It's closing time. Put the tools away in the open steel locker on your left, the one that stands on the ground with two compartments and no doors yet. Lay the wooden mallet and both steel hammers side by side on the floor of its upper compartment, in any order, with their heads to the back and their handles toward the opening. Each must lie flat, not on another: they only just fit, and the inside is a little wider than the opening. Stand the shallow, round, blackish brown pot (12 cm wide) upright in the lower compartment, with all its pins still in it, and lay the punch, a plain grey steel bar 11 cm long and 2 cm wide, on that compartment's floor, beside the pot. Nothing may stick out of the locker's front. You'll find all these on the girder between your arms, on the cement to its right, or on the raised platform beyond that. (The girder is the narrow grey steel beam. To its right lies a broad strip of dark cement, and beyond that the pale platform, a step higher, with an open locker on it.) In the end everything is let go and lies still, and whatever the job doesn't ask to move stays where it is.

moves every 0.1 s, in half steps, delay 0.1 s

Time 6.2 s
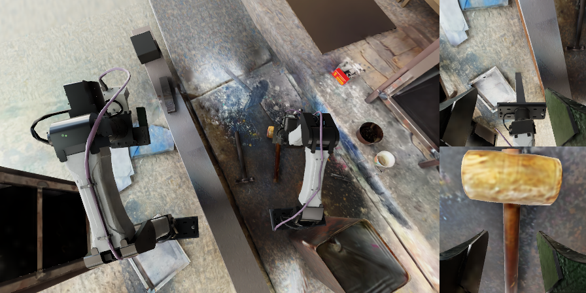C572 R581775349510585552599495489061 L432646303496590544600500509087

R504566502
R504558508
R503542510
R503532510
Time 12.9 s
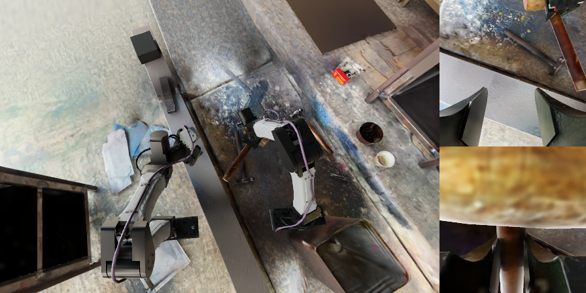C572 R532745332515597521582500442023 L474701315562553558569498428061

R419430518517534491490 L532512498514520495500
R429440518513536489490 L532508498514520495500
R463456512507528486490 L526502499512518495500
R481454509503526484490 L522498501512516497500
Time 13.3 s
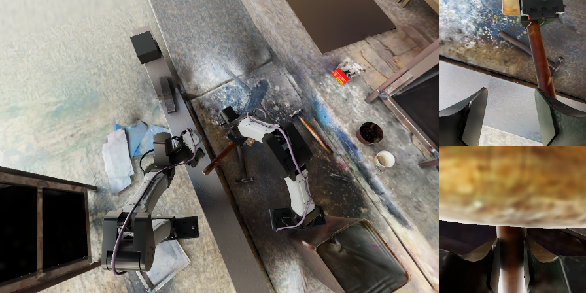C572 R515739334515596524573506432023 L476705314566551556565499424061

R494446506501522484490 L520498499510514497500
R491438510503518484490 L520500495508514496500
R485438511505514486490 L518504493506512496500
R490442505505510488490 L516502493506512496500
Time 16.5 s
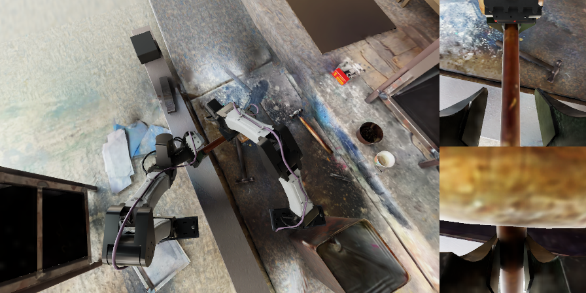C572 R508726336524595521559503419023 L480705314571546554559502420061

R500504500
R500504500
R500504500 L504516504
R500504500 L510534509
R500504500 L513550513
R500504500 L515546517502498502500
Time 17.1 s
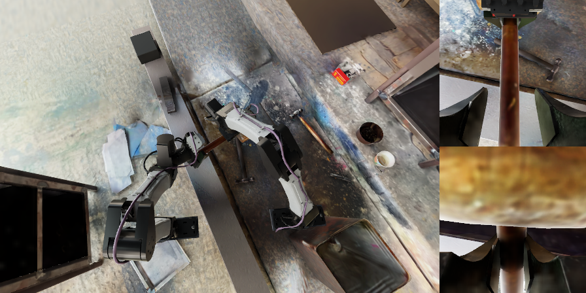C572 R508726336524595521559503419023 L480709314571548552559500419061

R500504500 L513528523506496502500
R500504500 L509516526510494501500
L507512524510494501500
L505514520508496500500
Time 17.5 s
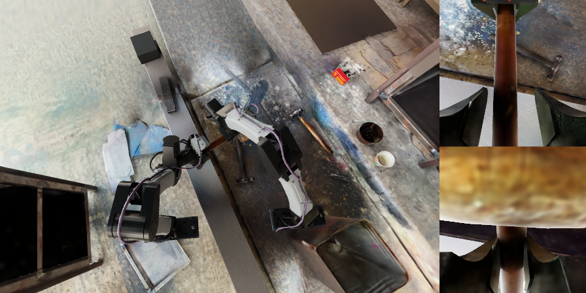C572 R508726336524595521559503419023 L482716315571549551558500419061

L505512518506496500500
L503504516506496498500
L503506512504496498500
R498504498 L503508510
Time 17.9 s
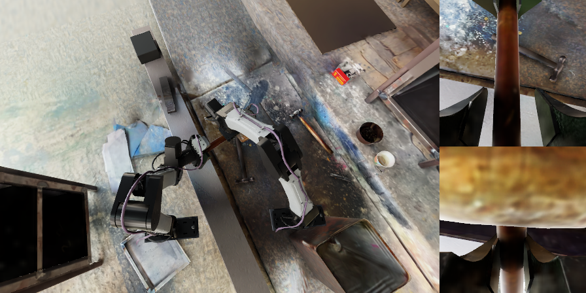C572 R508726336524594522559504419023 L482719316570548552559501419061

R498504496 L501514510
R498504494 L502514508
R498504494 L502510506
R498504494 L502502506
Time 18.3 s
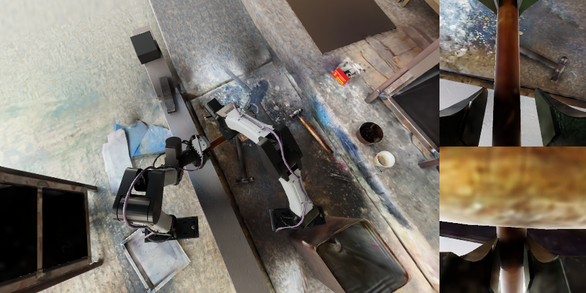C572 R508726336525594523559504419023 L483721317571548552559501419061

R498504494 L502500506
R498504494 L502500506
R498504494 L502500506
R498504494 L502500504
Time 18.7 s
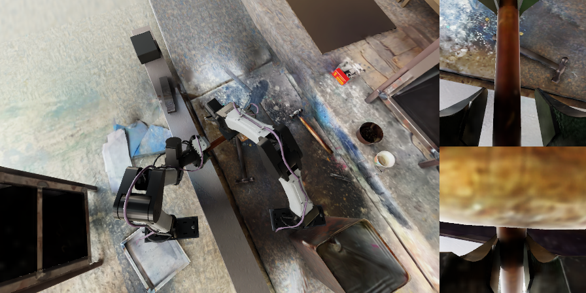C572 R508726336525594523559504419023 L483721317571547553559502419061

R500504496
R500502496
hold
hold
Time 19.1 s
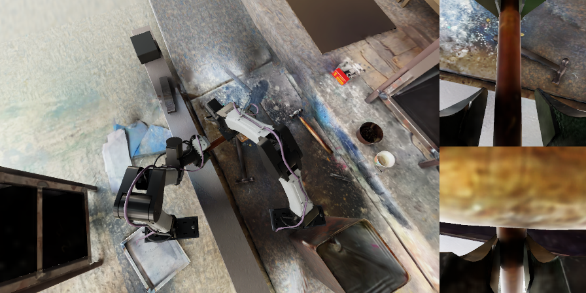C572 R507726336524595522559504419023 L483721317570547554560502420061

hold
L498500500500500502460
L498500500500500502460
L498500500500500502460
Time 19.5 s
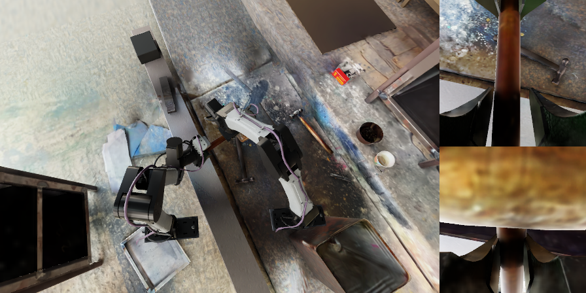C572 R507726336524595522559504419023 L483721317570547554560502420035

L500500498500502500477
L500500498500502500477
L500500498500502500477
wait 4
R502500502500500498522
R502500502500500498522
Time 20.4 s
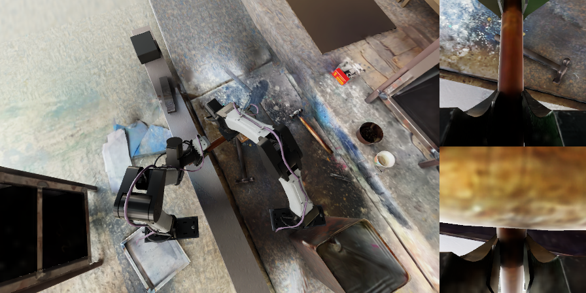C572 R507726335523595521559503419024 L483722317569547554561502420024

R502500502500500498519
L507480514510502497490
L514456535522504491490
L516448543528506491490
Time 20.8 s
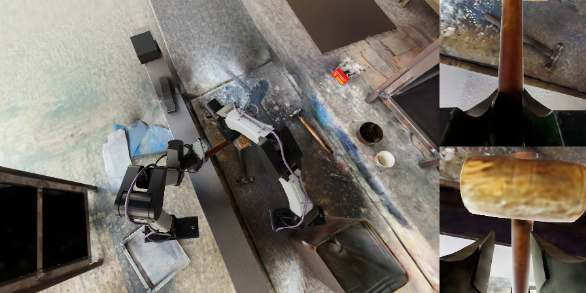C572 R507726335524595521559503419044 L481728311566557549562495422024

L514448543528504491490
R502504500 L514450541526504491490
R502504498 L514454537524504491490
R498482496 L512460531518504493490
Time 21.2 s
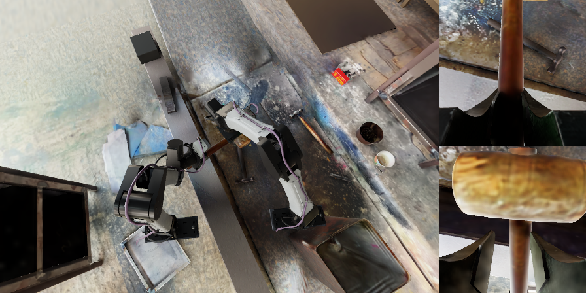C572 R507725336524595522559503419044 L481726313567554551561498421024

R496458494 L509468524514502495490
R506434498500496500500 L501480520510500499490
R516416503500492500500 L493492516506496500490
R520418503500492500500 L491500512
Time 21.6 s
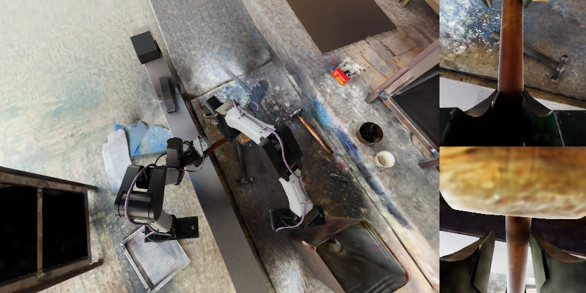C572 R507721336524595521560503420044 L483723317570549553560501420024

R537420516500486500500 L481514513502492506490
R557430523498482500500 L471524518500488508490
R561448523496484498500 L467530518499486510490
R567452530498482498500 L449544523499480514490
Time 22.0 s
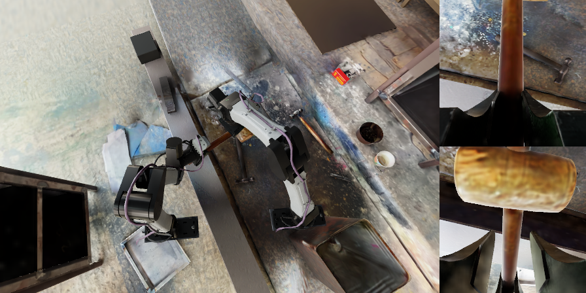C572 R512710338523595523564503423044 L482722318569547555561504421024

R562454531498476500500 L433556526497474518490
R545462522500478500500 L437554521495476518490
R551466529500478502500 L424546530497470522490
R554470535500474502500 L418536538501468522490
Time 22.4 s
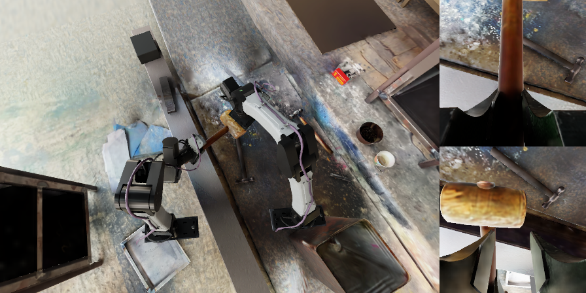C572 R521706343524594523570500428044 L476725321564548560566506425024

R562480541500470504500 L408516541505460522490
R567486550502470504500 L398502541505452520490
R540488540504476508500 L419504526503460518490
R528500542505474510500 L419486512503460514490
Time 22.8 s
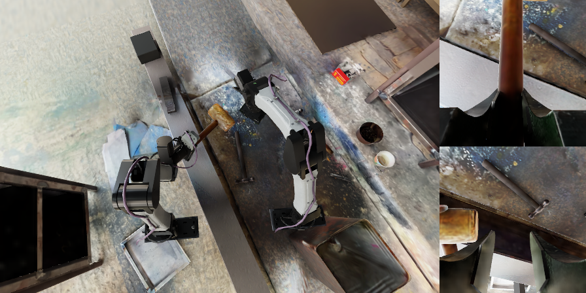C572 R534704348525594522576495435044 L466726327552550570575512435024

R528510544505470510500 L418464502505456510490
R518512537505474510500 L428462498506462506490
R530524540503474510500 L419468482502456504490
R536534540502474508500 L414482465496454504490
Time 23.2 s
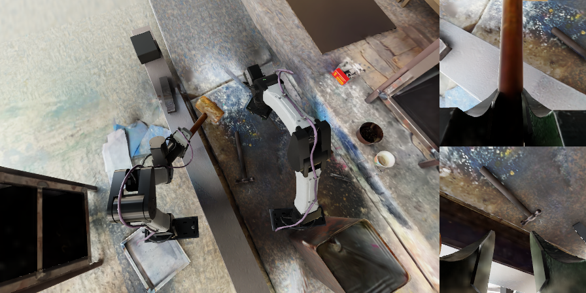C572 R540705352523594525582495444044 L458718329541546579583518447024

R526534535502476508500 L424502458490458503490
R530544538502476508500 L418498456490454501490
R532558538500472508500 L414496455490452501490
R522558531500476508500 L426502456490458501490
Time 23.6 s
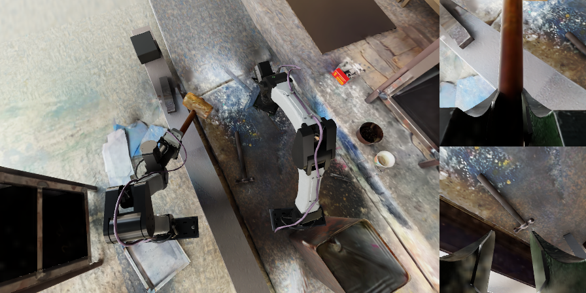C572 R547706357520594528587495451044 L449712326530543585589518459024

R530570536498476506500 L418498454490454501490
R532580536498472506500 L414498451490452499490
R522576531498476506500 L426508452488456499490
R530578532498476506500 L421504450490452499490
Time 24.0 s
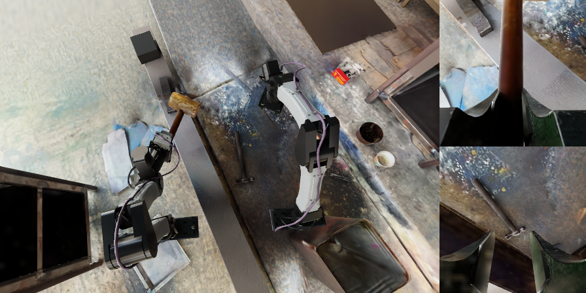C572 R553710361519594529591494460044 L440707322519542589594517472024

R534578536500474508500 L417502446490450499490
R524570531500476508500 L431510450488458499490
R532578530500476508500 L421504448490452499490
R534582532500472506500 L417502444490450497490
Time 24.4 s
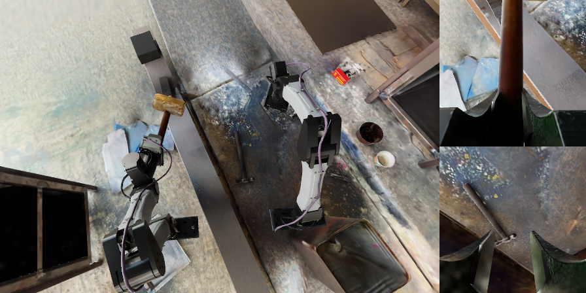C572 R560715364517594530594493468044 L432703317506540591598516486024

R523574527500476508500 L431508448488456497490
R530578530500474508500 L423502446490452499490
R534580532502472508500 L421500442490450497490
R524570529504476508500 L435506448490456497490
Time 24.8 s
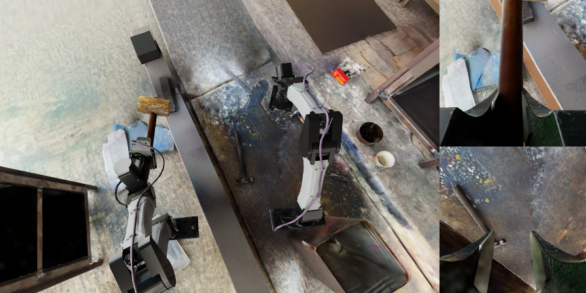C572 R567722367515594530597492477044 L424699311494540592599515500024

R530574532504474508500 L425498444492450498490
R534576532506472508500 L421492440494448498490
R525570527504476508500 L433498446492456498490
R532574530506474506500 L425488442494450500490
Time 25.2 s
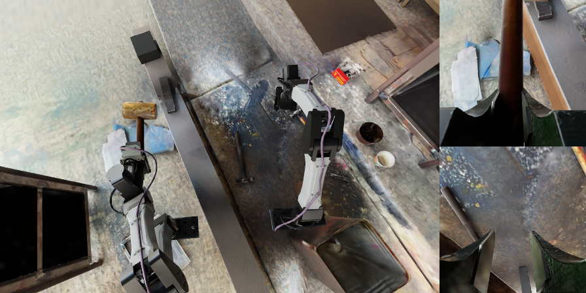C572 R573727370512594531599492486044 L416696305481540590598512515024

R536578532506472506500 L423482440496448500490
R526568531508476508500 L435484448496456500490
R532572532508474508500 L423474442498448502490
R538570538510472509500 L421466436500446502490
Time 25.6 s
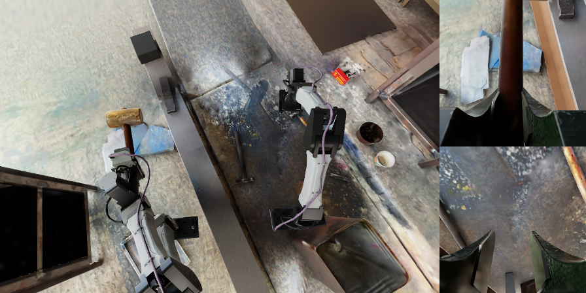C572 R580734371511595531599491495044 L410694298469541586595510530024

R526558537512474509500 L431466446500452504490
R534564540512474507500 L425458438502448506490
R538566540512470507500 L424454432502444506490
R526558539512474509500 L435462442500452506490
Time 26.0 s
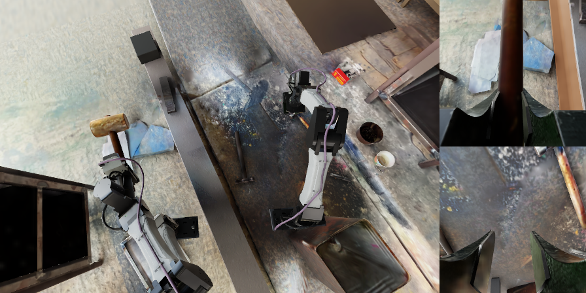C572 R587741373508594532599490504044 L404692291456540580589508544024

R534564536512474509500 L431460432502448506490
R538568534514470507500 L432460422502444506490
R526556535514474507500 L441466433502452504490
R534564534514472507500 L440460425502446506490
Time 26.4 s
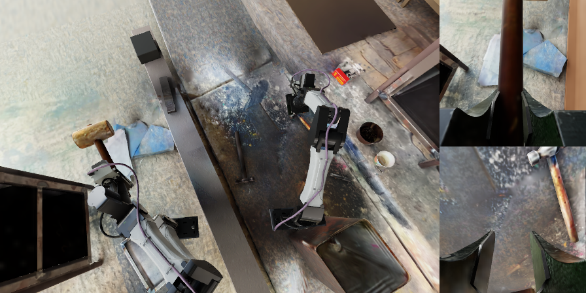C572 R594747375505594533599490514044 L398688283444539573581507559024

R538568536516470507500 L438456419504444506490
R548576539518466507500 L437452403506438508490
R556582533518464507500 L432448392505430510490
R558584531518464507500 L438448389505430510490
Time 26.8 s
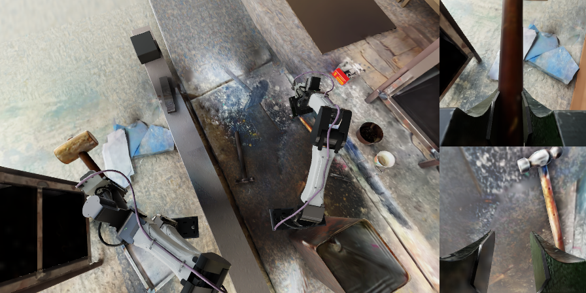C572 R601754378502594535596489524044 L393686273431538562568505573024

R554582533518462505500 L442450389505430510490
R550580533520460505500 L450456383505428510490
R544576530520460505500 L456460386505430510490
R527562523518468507500 L465464406504442508490
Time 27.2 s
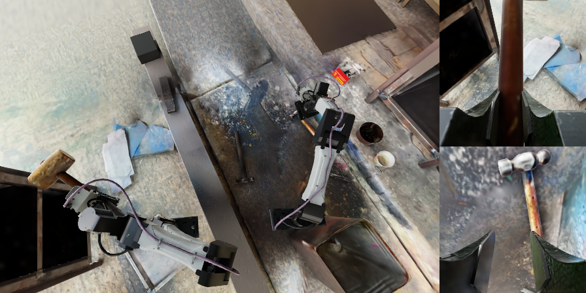C572 R612763380497593538592488537044 L388682260417535544548502588024

R523556521518470507500 L471470412501448510490
R517552521518474507500 L476474421501452510490
R515550523518474507500 L480474421501452512490
R513552515516478507500 L480476425501454512490
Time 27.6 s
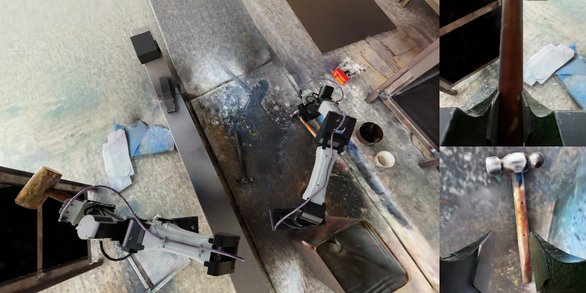C572 R618768381494591540588486546044 L386681252411533532534500594024

R505544512514482509500 L481484437499462510490
R503542510512484509500 L483492441498464508490
R501538514514486509500 L485498443498464506490
R501542510512486509500 L487500441498464506490
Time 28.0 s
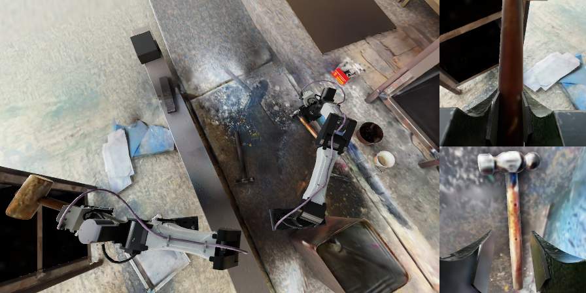C572 R621771382492591542585484551044 L385678248408529526527499596024

R500546504510488509500 L487504437498462506490
R502548502510488509500 L487506435498460506490
R500546500510488509500 L489506437498462504490
R498540502509488511500 L489504443498466504490
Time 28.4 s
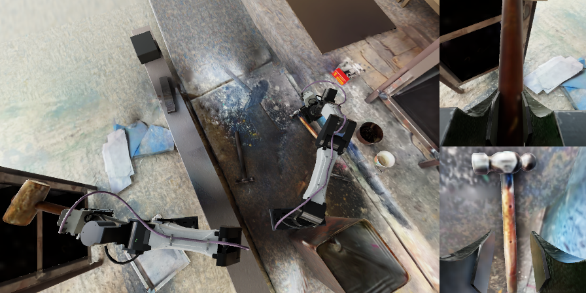C572 R623773382491590543583483553044 L386679246407528522523498597024

R494536506509490511500 L489500449496468504490
R492532506509492511500 L488502455496470504490
R488532503507492510500 L488504457496472504490
R486534501507494510500 L488504457496472504490
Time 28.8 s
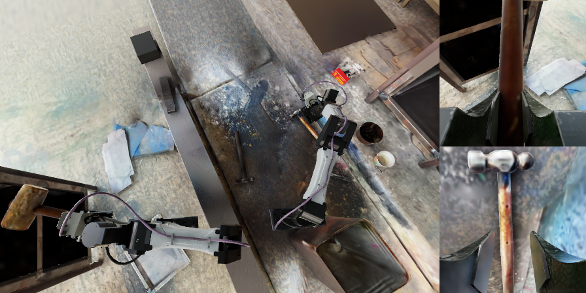C572 R624773383491590543582482554044 L385679244406527519520498598024

R486534501507494510500 L488502459496474504490
R488530499507494510500 L488496459496474504490
R492520502506496506500 L488490463496478506490
R496506506506498504500 L490488469496480506490
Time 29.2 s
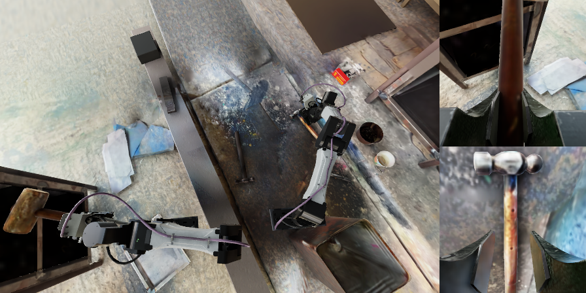C572 R623777382487589544582484556044 L385680243405528516516498599024

R498500506 L489488475498484506490
R496502502 L491490481498488506490
R496502498 L493490488498492504490
R498504494 L494490496
